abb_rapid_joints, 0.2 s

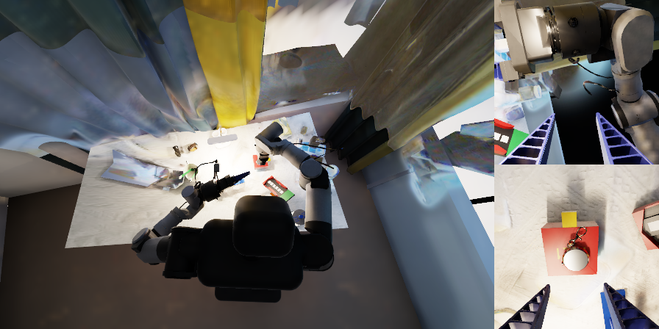R joints -88 -26 81 -51 87 -72 -146, 459 -48 104, 0 1 -100, -98 -18 0, 61. L joints -1 46 -30 -115 155 27 130, 326 14 270, 49 -86 12, -18 4 98, 50. Camera 42 21 1297, 30 0 -95, 3 -100 1
T_ROB_R: MoveAbsJ [-88.3,-25.8,80.7,-51.3,87.3,-72.2,-145.5], vmax, fine, tool0;
T_ROB_R: g_MoveTo 61.0;
T_ROB_L: MoveAbsJ [-0.9,45.7,-29.6,-115.3,154.8,27.1,130.5], vmax, fine, tool0;
T_ROB_L: g_MoveTo 49.5;

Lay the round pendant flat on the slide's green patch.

T_ROB_R: MoveAbsJ [-86.7,-23.7,81.3,-47.7,87.8,-70.5,-147.5], vmax, fine, tool0;
T_ROB_R: g_MoveTo 60.4;
T_ROB_L: g_MoveTo 50.5;
